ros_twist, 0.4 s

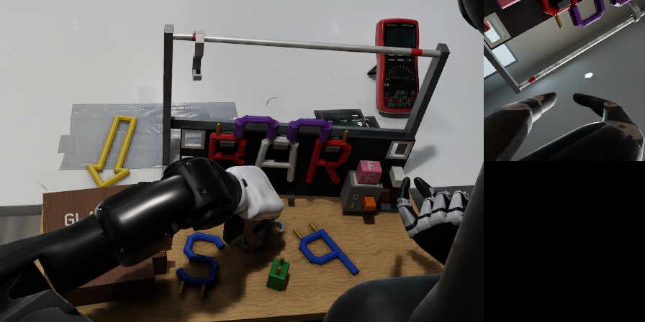R 366 -144 193, 95 23 21, -29 88 38, 16, tips -6 92 167, -6 134 176, -16 96 119, -34 97 119, -51 98 109. L 412 47 34, 15 9 -98, 52 -85 0, 24, tips -14 95 170, -15 145 177, 1 103 122, 22 107 121, 38 110 118. Camera -115 202 719, 70 -17 -70, -14 -98 10

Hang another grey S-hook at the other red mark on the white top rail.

right_twist: {linear: {x: 0.000, y: 0.000, z: 0.000}, angular: {x: 0.00, y: 0.00, z: 0.00}}
right_gripper: {position: 0.020}
right_thumb: {thumb_x: 0.000, thumb_y: 0.000, thumb_z: 0.000}
right_index: {index_x: 0.000, index_y: 0.000, index_z: 0.000}
right_middle: {middle_x: 0.000, middle_y: 0.000, middle_z: 0.000}
right_ring: {ring_x: 0.000, ring_y: 0.000, ring_z: 0.000}
right_little: {little_x: 0.000, little_y: 0.000, little_z: 0.000}
left_twist: {linear: {x: 0.000, y: 0.001, z: -0.013}, angular: {x: 0.00, y: 0.00, z: 0.00}}
left_gripper: {position: 0.015}
left_thumb: {thumb_x: 0.000, thumb_y: 0.000, thumb_z: 0.000}
left_index: {index_x: 0.000, index_y: 0.000, index_z: 0.000}
left_middle: {middle_x: 0.000, middle_y: 0.000, middle_z: 0.000}
left_ring: {ring_x: 0.000, ring_y: 0.000, ring_z: 0.000}
left_little: {little_x: 0.000, little_y: 0.000, little_z: 0.000}
